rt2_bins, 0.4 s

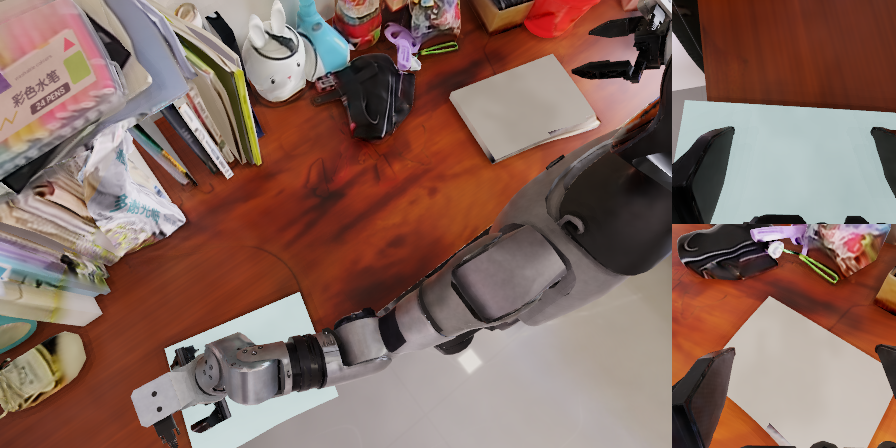R 170 -269 183, 72 34 -61, 41 -91 -3, 81. L 120 529 50, 10 62 -78, 98 -18 -2, 80. Camera 34 315 701, 25 -18 -95, -59 -81 0

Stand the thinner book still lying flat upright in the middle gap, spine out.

0 128 128 128 128 128 128 0 127 130 128 128 127 129 4
